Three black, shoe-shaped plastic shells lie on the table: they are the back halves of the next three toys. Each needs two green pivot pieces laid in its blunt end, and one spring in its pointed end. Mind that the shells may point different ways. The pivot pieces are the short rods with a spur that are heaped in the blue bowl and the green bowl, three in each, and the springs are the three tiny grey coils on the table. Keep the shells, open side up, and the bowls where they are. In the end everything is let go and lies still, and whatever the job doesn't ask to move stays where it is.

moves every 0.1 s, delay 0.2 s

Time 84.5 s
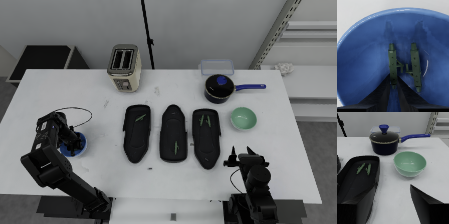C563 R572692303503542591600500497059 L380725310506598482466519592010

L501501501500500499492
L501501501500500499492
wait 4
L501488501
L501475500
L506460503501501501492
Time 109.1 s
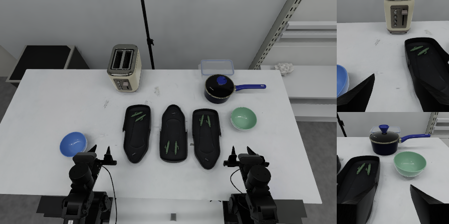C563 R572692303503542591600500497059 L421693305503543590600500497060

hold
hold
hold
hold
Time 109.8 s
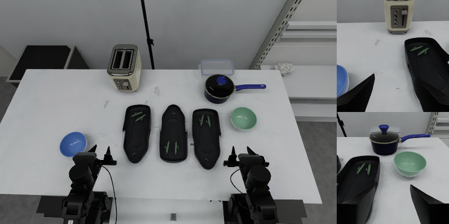C563 R572692303503542591600500497059 L421693305503543590600500497060

done
